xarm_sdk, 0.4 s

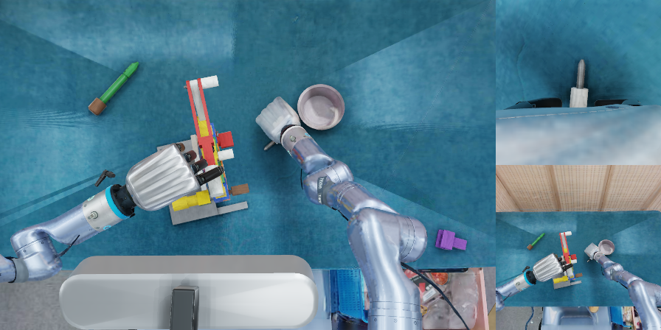R 494 -107 15, -27 -6 -96, 72 65 -24, 37, tips -17 92 119, -34 118 143, -35 76 91, -47 74 74, -61 70 60. L 353 30 345, 7 -70 -71, 25 -67 70, 21, tips 7 96 115, 30 110 144, 31 83 91, 43 84 73, 56 79 58. Camera 235 -33 1152, 16 0 -99, 1 -100 0
right.set_servo_cartesian([494.1, -106.9, 15.3, -165.9, -7.4, 130.2])
right.set_gripper_position(300)
right.move_thumb(-17.1, 91.7, 118.8)
right.move_index(-33.8, 118.0, 143.3)
right.move_middle(-34.7, 76.3, 90.9)
right.move_ring(-47.1, 74.2, 74.3)
right.move_little(-60.6, 69.5, 60.1)
left.set_servo_cartesian([353.1, 29.9, 345.2, 135.4, 7.2, 13.1])
left.set_gripper_position(175)
left.move_thumb(7.3, 95.9, 115.0)
left.move_index(29.6, 110.4, 144.0)
left.move_middle(30.6, 83.4, 90.8)
left.move_ring(42.9, 84.4, 72.6)
left.move_little(56.4, 78.9, 58.2)

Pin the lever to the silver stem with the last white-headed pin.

right.set_servo_cartesian([495.3, -108.7, 14.3, -165.8, -7.6, 129.7])
right.set_gripper_position(0)
right.move_thumb(-14.2, 95.5, 110.5)
right.move_index(-32.5, 106.6, 139.0)
left.set_servo_cartesian([353.0, 29.8, 345.4, 135.4, 7.2, 13.1])
left.set_gripper_position(0)
left.move_thumb(7.5, 95.7, 115.6)
left.move_index(29.6, 110.0, 143.8)
